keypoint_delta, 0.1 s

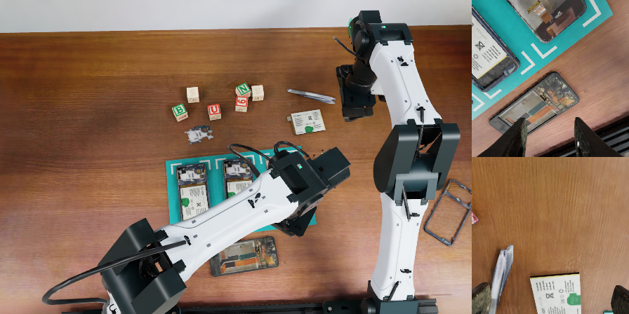R 279 826 450, 0 100 0, 4 0 -100, 82. L 97 767 158, 1 100 -1, 87 -2 -49, 31. Camera 907, 1 94 35, 100 -1 0

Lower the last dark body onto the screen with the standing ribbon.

R500500500500500496500500504 L489511486491501484496498516
